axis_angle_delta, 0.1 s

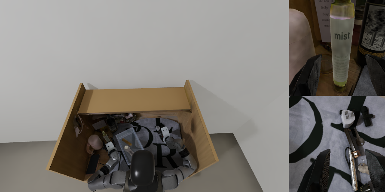R 331 -141 141, 65 23 -72, 37 -93 4, 40. L 284 302 118, 82 55 -14, 55 -83 -2, 54. Camera -92 -8 1129, 64 2 -77, 3 -100 0

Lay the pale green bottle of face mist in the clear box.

right position: 0.0 0.0 0.0; rotation: 0.71 0.45 0.55 0.1; gripper: 4.0
left position: 1.6 1.4 -0.6; rotation: -0.31 0.40 0.86 0.4; gripper: 5.4
